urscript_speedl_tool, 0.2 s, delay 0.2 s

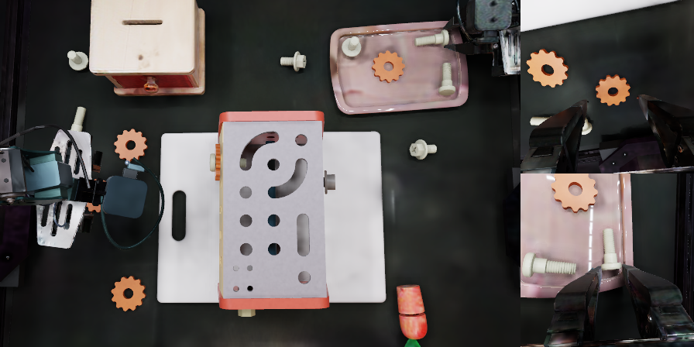R 305 674 305, -52 84 17, -9 -25 97, 24. L -261 648 50, 3 100 0, -13 0 -99, 60. Camera 698, -1 99 12, 100 1 0

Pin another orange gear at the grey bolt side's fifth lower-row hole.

speedl(in_tool([0.000, 0.000, 0.000, 0.00, 0.00, 0.00]), a=5) # right
rq_move(255) # right
speedl(in_tool([-0.001, 0.002, 0.021, 0.00, 0.00, 0.00]), a=5) # left
rq_move(0) # left
